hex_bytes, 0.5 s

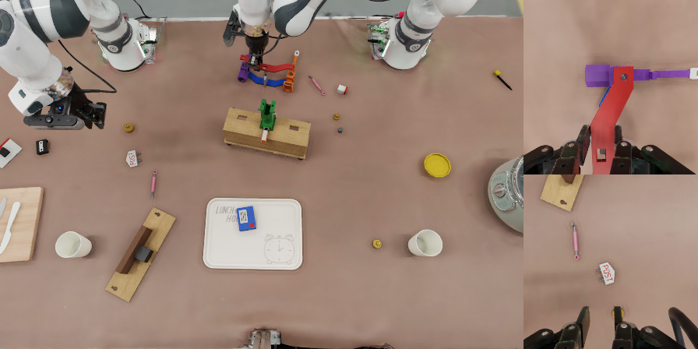R -473 787 427, 0 100 0, -100 0 0, 26. L -29 950 741, 0 100 0, 25 0 97, 26. Camera 1050, -2 94 33, 100 2 0

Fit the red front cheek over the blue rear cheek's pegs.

800800800800800800B077FE80681A806811800FF3
